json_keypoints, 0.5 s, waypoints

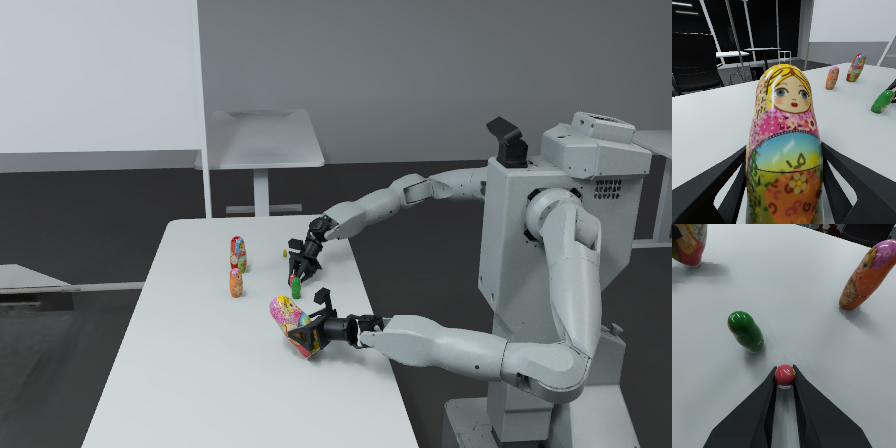R 716 -142 21, 47 67 -58, 82 -58 -1, 19. L 708 248 75, 83 -52 -20, -53 -85 -1, 73. Base. Camera 737 1763 911, -8 -94 -34, -100 8 0
{"right": {"points": [659.7, -222.6, 90.2, 700.1, -131.1, 21.2, 731.8, -153.4, 20.9]}, "left": {"points": [608.5, 309.8, 99.4, 683.6, 208.3, 74.9, 732.9, 287.2, 75.5]}, "base": [0.0, 0.0, 0.000]}

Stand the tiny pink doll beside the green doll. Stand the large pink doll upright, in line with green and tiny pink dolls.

{"right": {"points": [657.5, -223.3, 90.1, 684.6, -122.8, 21.1, 741.6, -162.3, 20.8]}, "left": {"points": [597.1, 311.7, 71.3, 665.9, 203.5, 40.3, 724.0, 296.4, 38.9]}}
